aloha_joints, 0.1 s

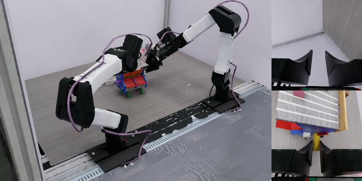R joints 19 89 45 2 -44 -60, 330 -87 98, 28 83 -48, 91 -7 40, 16. L joints -63 38 42 -43 -54 61, 210 234 254, 93 -6 -36, -36 9 -93, 35. Camera -726 720 745, 71 -50 -50, -58 -82 0
[-1.106, 0.658, 0.728, -0.745, -0.942, 1.066, 0.39, 0.331, 1.554, 0.787, 0.035, -0.769, -1.040, 0.18]

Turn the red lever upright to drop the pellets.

[-1.106, 0.658, 0.728, -0.745, -0.942, 1.066, 0.39, 0.281, 1.652, 0.954, -0.229, -0.901, -0.958, 0.00]
